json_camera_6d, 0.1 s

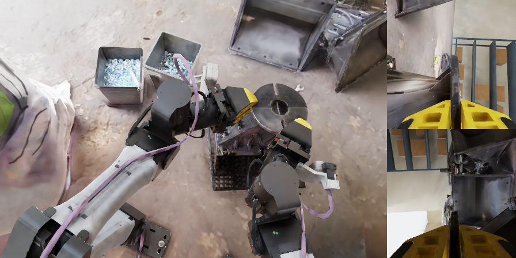R 212 -7 585, 52 -76 39, -6 43 90, 8. L 117 -56 602, 94 -25 21, 8 -44 -89, 8. Camera 785, 3 -37 -93
{"right": {"position": [0.212, -0.007, 0.585], "rotation": [0.852, 0.493, -0.178, -0.059, 0.428, 0.902], "gripper": 0.008}, "left": {"position": [0.117, -0.056, 0.602], "rotation": [-0.319, -0.862, 0.395, 0.082, -0.440, -0.894], "gripper": 0.008}}

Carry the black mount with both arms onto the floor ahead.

{"right": {"position": [0.242, -0.030, 0.569], "rotation": [0.885, 0.443, -0.146, -0.036, 0.376, 0.926], "gripper": 0.000}, "left": {"position": [0.145, -0.075, 0.583], "rotation": [-0.363, -0.868, 0.339, 0.043, -0.379, -0.925], "gripper": 0.000}}
